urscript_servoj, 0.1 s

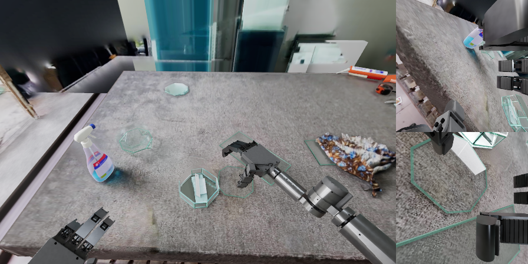R joints -89 86 -117 88 126 -8 62, 511 -160 50, 2 37 -93, -100 -5 -4, 122, tips -60 -29 152, -101 -167 146, -77 -188 143, -6 -90 65. L joints -31 -99 -119 110 -138 -85 -23, 230 300 103, 45 -2 -89, 88 -15 44, 78, tips -60 69 138, -74 155 130, -52 182 130, -11 105 32. Torso joints 55. Base. Camera 58 1 696, 72 0 -69, 0 -100 -1
servoj([-1.5592, 1.5043, -2.0486, 1.5348, 2.2016, -0.1424, 1.0746]) # right
rq_move(4) # right
set_thumb([-0.060, -0.029, 0.152]) # right
set_index([-0.101, -0.167, 0.146]) # right
set_middle([-0.077, -0.188, 0.143]) # right
set_ring([-0.006, -0.090, 0.065]) # right
servoj([-0.5412, -1.7357, -2.0772, 1.9263, -2.4018, -1.4920, -0.4097]) # left
rq_move(100) # left
set_thumb([-0.060, 0.069, 0.138]) # left
set_index([-0.074, 0.155, 0.130]) # left
set_middle([-0.052, 0.182, 0.130]) # left
set_ring([-0.011, 0.105, 0.032]) # left
set_torso([0.055])
set_base([0.000, 0.000, 0.0000])

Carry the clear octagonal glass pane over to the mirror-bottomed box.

servoj([-1.5330, 1.5382, -2.0241, 1.4904, 2.1943, -0.1534, 1.0716]) # right
rq_move(1) # right
set_thumb([-0.059, -0.029, 0.151]) # right
rq_move(96) # left
set_thumb([-0.060, 0.070, 0.138]) # left
set_index([-0.073, 0.155, 0.130]) # left
set_middle([-0.052, 0.181, 0.130]) # left
set_base([0.000, 0.000, 0.0005])
